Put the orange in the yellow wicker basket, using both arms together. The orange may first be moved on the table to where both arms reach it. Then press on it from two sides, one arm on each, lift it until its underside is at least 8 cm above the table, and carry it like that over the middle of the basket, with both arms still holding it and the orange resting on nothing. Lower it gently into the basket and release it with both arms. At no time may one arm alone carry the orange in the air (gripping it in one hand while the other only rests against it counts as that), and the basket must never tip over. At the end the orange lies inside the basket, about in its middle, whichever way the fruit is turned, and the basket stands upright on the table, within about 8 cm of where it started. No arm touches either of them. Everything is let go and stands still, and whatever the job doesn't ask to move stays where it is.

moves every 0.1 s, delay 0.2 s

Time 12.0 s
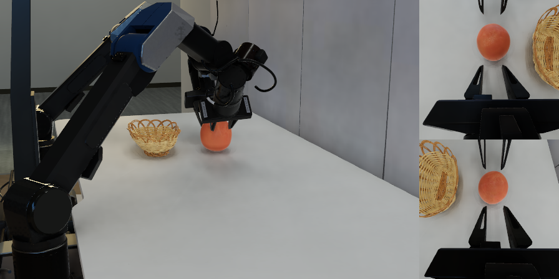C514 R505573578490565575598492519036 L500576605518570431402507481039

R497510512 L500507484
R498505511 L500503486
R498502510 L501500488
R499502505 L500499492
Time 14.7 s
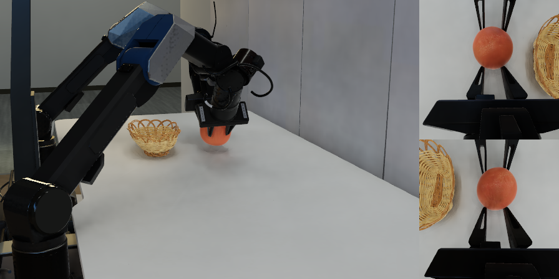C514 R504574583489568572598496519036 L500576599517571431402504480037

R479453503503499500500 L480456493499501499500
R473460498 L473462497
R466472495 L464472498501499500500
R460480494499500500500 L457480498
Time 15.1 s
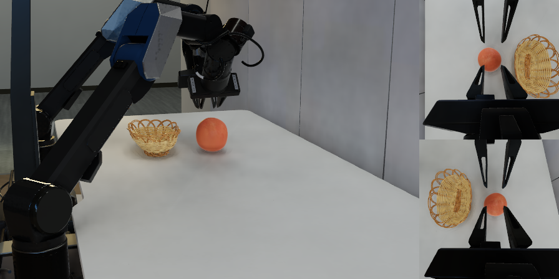C514 R497559585488566574598495520036 L495561598516570430402504481037

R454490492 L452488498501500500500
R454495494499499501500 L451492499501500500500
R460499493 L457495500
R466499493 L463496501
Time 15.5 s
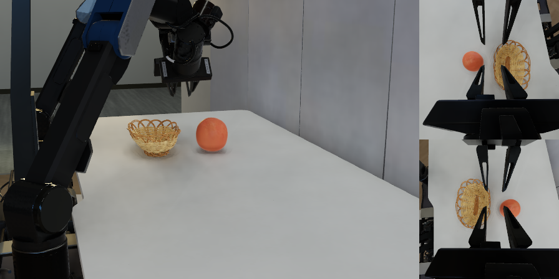C514 R481552584488566574598496520036 L480555595515570430402502481037

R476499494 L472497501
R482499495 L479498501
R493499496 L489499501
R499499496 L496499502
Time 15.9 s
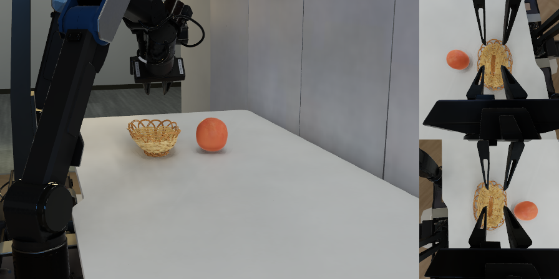C514 R468552583487567573598496521036 L467554595515570430402502481037

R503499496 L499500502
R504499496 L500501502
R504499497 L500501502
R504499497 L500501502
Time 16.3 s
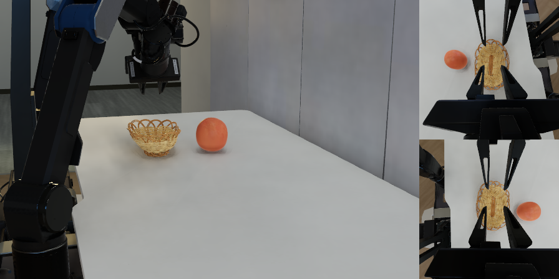C514 R466552583486567573598496522036 L465554595515570430402503481037

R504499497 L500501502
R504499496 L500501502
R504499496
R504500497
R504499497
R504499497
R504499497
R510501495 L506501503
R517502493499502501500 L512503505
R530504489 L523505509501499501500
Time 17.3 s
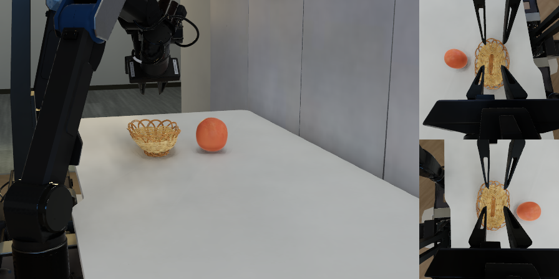C514 R466552583486567573598496522036 L465554595516570431402503481037

R541506485499503500500 L531508512
R552510482499504499500 L539511516
R556511480499504499500 L544514519
R557516482499504500500 L546520517500500501500
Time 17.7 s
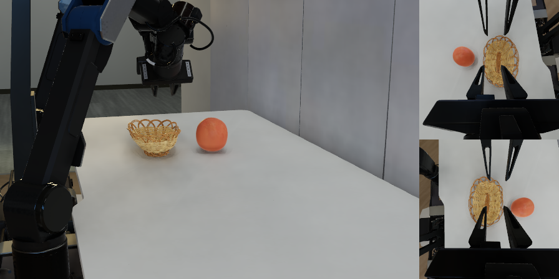C514 R475553580487567573598496521036 L473555599517571432402505480037

R555521486499504500500 L546525514
R543525493499503501500 L538526507
R534526497 L532526502500501502500
R522520500 L521521498500502502500
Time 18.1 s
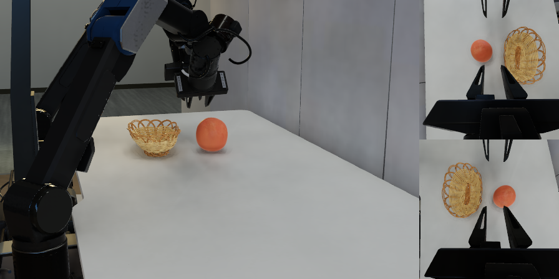C514 R494560576489567573598495519036 L490560605518571432402506481037

R516514501 L514517496
R510506499 L506510496
R507500497 L503504497
R506497496 L501500497
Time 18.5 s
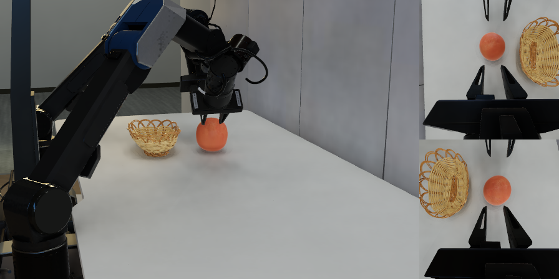C514 R500569578488568572598497518036 L497567606516572432402504482037

R506497495 L501500497
R506497495 L500500497
R506497495 L500500498
R505497495 L500500498
R505497495 L500500498
R505497495 L500500498
R505497495 L500500498
R506497495 L500500498
R506497496 L500500498
R505498495 L500500498
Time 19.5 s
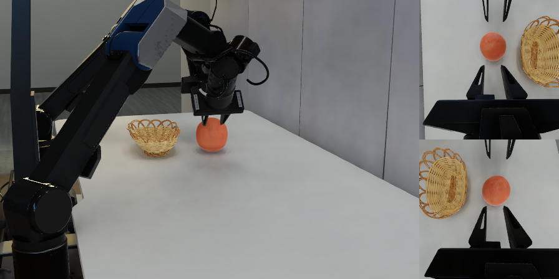C514 R501569578489568573598497519036 L498568605516572432402504482037

R505504495 L500507497
R505511496 L500513497
R505522496 L500522494
R504528497 L500528492
R503527500 L500526488
R502524503 L499521487
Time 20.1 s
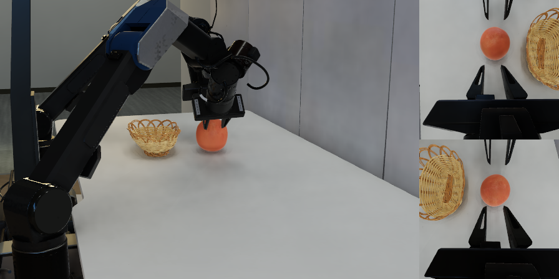C514 R502572579490566574598495518036 L499573605517572432402506482037

R502514506 L500512485
R500508509 L500507484
R500503508 L501502486
R501499507 L501500488
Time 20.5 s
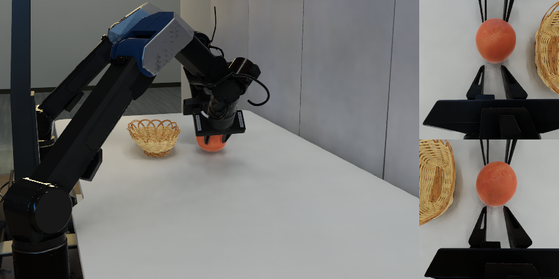C514 R502580581489567573598496518036 L499581601516572432402504481037

R501499504 L501499490
R500499503 L500499491
R499499502 L500499492
L500499492
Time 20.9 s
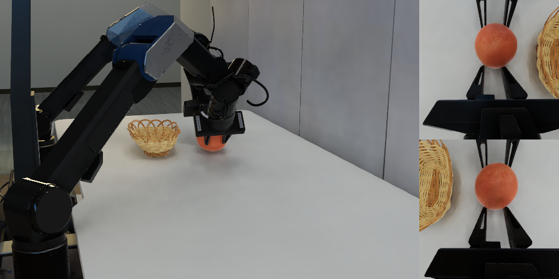C514 R502581583490568573598496517036 L500581600516573433402504481037

L499499492
L499499492
L500499492
L500499492
L499499492
L499499492
L500499492
L500499492
L500498492
R500496501 L499497491
R500493501 L499495491
R500488501 L499493490
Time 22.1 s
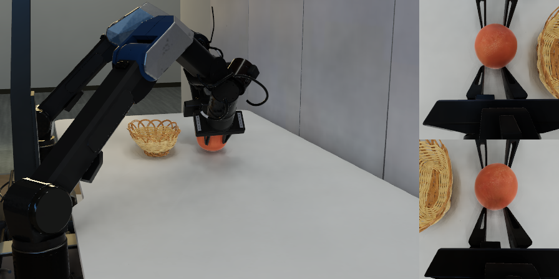C514 R502581583490568573598496517036 L500581599517573433402505481037

R500484501 L499490490
R500483500 L500486490
R501482501 L500484491
R501486500 L501487491
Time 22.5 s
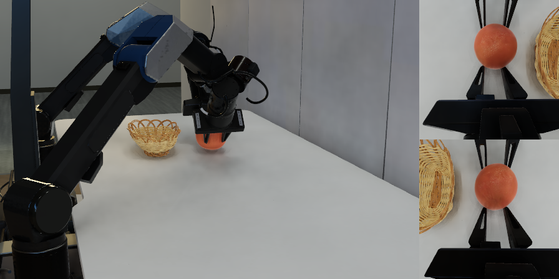C514 R502579583489569572598497517036 L499580599515573434402503481037

R501491500 L501492491
R501494500 L501494491
R501495500 L500495490
R501495500 L500495490
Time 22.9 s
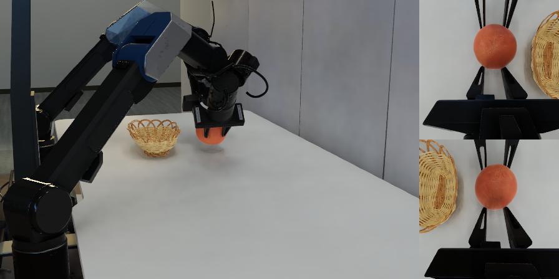C514 R502577583489569572598497517036 L499578599515573434402503481037

R501495500 L500495491
R500495500 L500495491
R500495500 L500495491
R501496500 L500495491
R500498500 L500495491
L500495491
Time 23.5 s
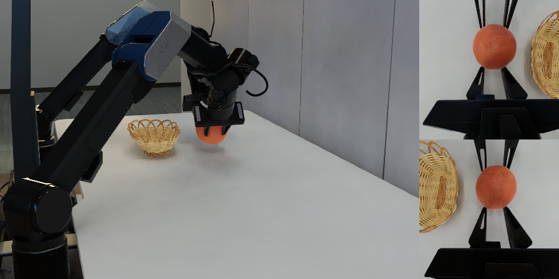C514 R502576583490568572598497517036 L499578599515573434402503481037

L500495491
L500495491
R500495500 L500491491
R500491499 L499487491
R499486500 L499480492
R498482501 L498476493499501500500
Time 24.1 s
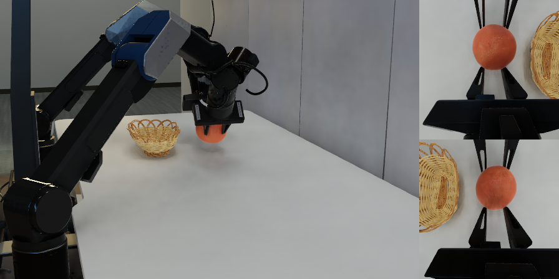C514 R501575583490568572598497517036 L499577599515573434402503481037

R495477501500499500500 L495470493
R492475501 L493467494
R486472501 L487465494
R481471501499499500500 L482465494
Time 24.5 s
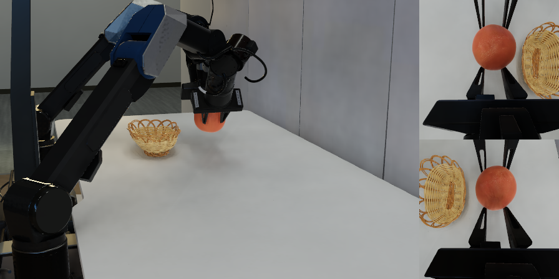C514 R500567583489569572598497517036 L497570598514574434402502481037

R474475501 L475469494499500499500
R470479502 L471473495
R464488502499498500500 L465480495
R462493502 L464486495499500499500
